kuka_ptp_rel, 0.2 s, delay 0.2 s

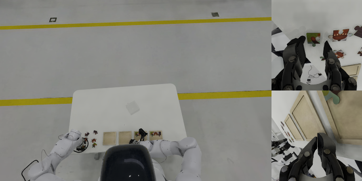R joints -39 -65 -25 -80 71 2 -19, 358 12 22, 41 55 -73, -44 -58 -68, 0. L joints 51 -37 -13 -72 -67 54 -2, 354 393 26, -1 0 -100, 93 -37 -1, 34. Camera 27 -28 1445, 50 -2 -87, -7 -100 -1

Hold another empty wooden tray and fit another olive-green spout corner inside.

R: PTP_REL {A1 -0.12, A2 -0.17, A3 -0.03, A4 0.33, A5 -0.02, A6 -0.13, A7 0.10}
L: PTP_REL {A1 -3.41, A2 0.00, A3 5.89, A4 0.58, A5 -3.89, A6 -2.22, A7 0.85}
L: GRIP(34.2)
